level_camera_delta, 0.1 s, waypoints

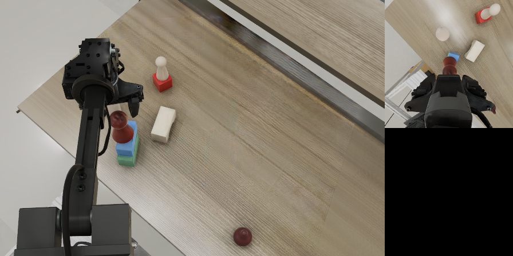R -124 679 350, 0 100 -3, 98 1 19, 48. Camera 833, 0 91 42, 100 0 0

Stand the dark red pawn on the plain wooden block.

R500500500502501500501
